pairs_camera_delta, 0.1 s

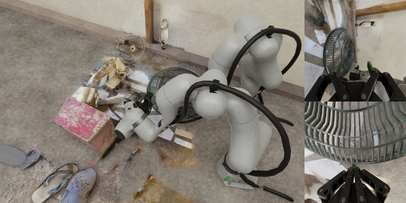R 129 111 1400, -13 56 82, 98 20 2, 0. L 5 -23 1309, 47 -54 69, 13 -73 -67, 90. Camera 1233, 0 -56 -83

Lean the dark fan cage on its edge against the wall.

R: position x=+13 y=-19 z=+5 rotation rx=-0.5 ry=+0.5 rz=-0.1
